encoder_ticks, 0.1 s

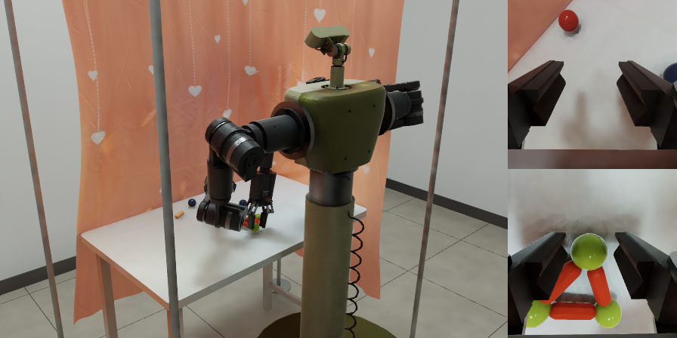R joints -14 113 -11 -74 -102 -71 103, 288 63 33, 0 18 -98, 6 98 18, 42. L joints -109 -102 145 -94 9 75 -5, 552 33 80, 57 -37 -73, -72 -66 -23, 47. Camera -988 1149 863, 72 -60 -34, -64 -77 0
1893,3331,1926,1205,883,1236,3215,42,808,884,3694,979,2146,2905,1992,47

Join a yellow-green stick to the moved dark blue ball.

1875,3324,1946,1201,861,1216,3210,44,870,835,3627,1072,2269,2710,1849,49
